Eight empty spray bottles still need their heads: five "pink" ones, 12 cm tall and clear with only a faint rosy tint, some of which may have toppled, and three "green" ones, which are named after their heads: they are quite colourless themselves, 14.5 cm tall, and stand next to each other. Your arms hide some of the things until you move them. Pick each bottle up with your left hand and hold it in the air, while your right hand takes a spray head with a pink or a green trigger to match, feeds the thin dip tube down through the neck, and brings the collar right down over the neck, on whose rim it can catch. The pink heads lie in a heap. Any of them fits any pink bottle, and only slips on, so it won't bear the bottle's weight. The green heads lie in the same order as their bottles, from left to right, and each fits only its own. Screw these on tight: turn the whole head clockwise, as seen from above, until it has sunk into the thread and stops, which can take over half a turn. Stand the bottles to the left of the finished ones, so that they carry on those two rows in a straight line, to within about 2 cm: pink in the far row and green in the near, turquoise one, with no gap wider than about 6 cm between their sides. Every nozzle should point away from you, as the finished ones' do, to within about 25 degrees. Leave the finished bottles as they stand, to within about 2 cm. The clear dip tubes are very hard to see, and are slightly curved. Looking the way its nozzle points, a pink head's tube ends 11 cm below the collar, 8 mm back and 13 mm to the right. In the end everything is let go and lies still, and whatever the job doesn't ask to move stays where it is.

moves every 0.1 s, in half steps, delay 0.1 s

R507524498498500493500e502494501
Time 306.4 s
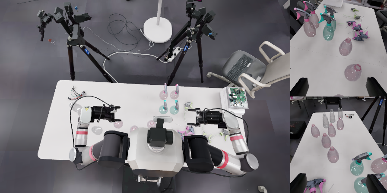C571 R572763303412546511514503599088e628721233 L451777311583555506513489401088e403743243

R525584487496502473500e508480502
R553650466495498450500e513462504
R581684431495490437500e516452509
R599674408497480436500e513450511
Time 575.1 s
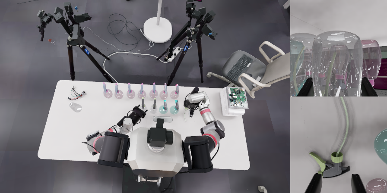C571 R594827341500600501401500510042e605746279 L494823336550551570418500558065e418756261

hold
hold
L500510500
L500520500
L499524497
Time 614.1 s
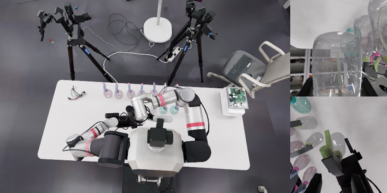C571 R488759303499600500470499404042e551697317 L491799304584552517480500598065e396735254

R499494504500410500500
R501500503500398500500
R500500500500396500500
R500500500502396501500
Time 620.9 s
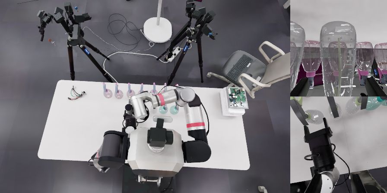C571 R488758303500600499596500472042e551696316 L467819329494551586400501492085e430759233

L499482477
L498482479
L498480479
L499480477
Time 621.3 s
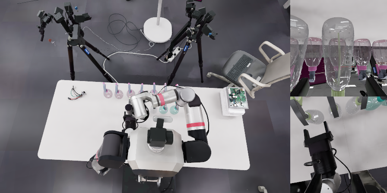C571 R488758303500600499596500472042e551696316 L467815325494551586400501492085e429757229

L499480477
L498480479
L500478479
L500480479
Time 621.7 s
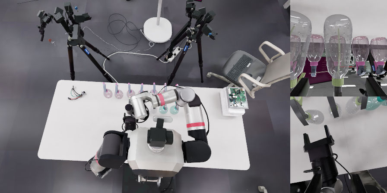C571 R488758303500600499596500472042e551696316 L468810321494551586400501492085e427755226

L498488487
L496498492
L497500497
hold
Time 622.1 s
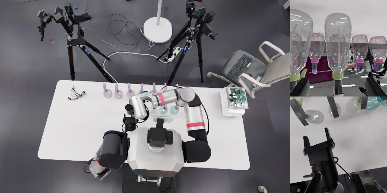C571 R488758303500600499596500472042e551696316 L468808320494551586400501492085e427754224

hold
hold
hold
hold
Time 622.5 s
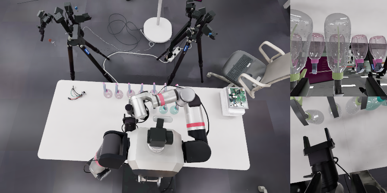C571 R488758303500600499596500472042e551696316 L468809320494551586400500492085e427754224

hold
hold
hold
hold
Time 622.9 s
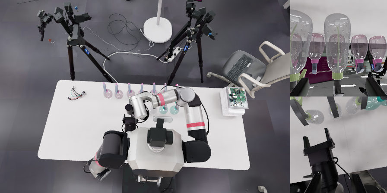C571 R488758303500600499596500472042e551696316 L468809320494551586400500492085e427754224

hold
hold
hold
hold
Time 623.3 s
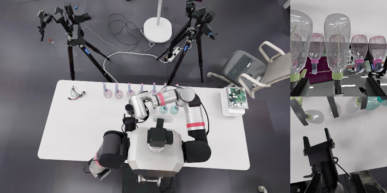C571 R488758303500600499596500472042e551696316 L468809320494551586400500492085e427754224

done
